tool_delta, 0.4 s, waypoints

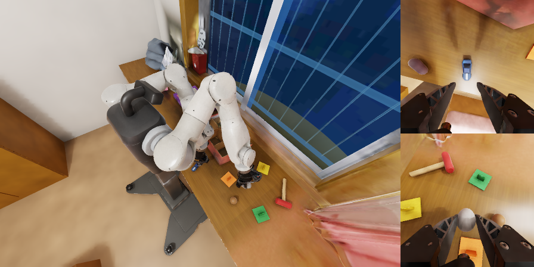R 257 825 241, 31 91 -27, -66 0 -75, 35. L -31 834 371, -14 98 -16, 78 1 -63, 48. Camera 913, 0 82 58, 100 0 0

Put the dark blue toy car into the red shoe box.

R500500500500500500465 L515500558499501501499
